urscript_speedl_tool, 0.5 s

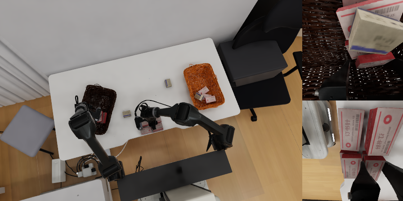R 13 1392 297, 19 98 1, -28 4 96, 38. L -407 1386 310, -15 99 -3, -16 -5 -99, 92. Camera 1428, 0 96 29, 100 0 0

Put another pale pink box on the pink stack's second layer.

speedl(in_tool([-0.001, -0.001, 0.001, 0.00, 0.00, 0.00]), a=5) # right
rq_move(120) # right
speedl(in_tool([-0.002, 0.001, 0.008, 0.00, 0.00, 0.01]), a=5) # left
rq_move(121) # left
